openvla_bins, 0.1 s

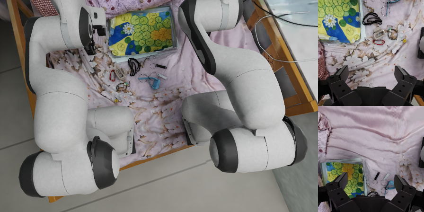R 170 -322 928, -2 14 99, 10 99 -14, 85. L -270 -261 927, -2 17 99, 12 98 -16, 85. Camera 1214, 0 -16 -99

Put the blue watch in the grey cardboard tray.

123 133 134 128 129 130 234 128 128 128 128 128 128 255
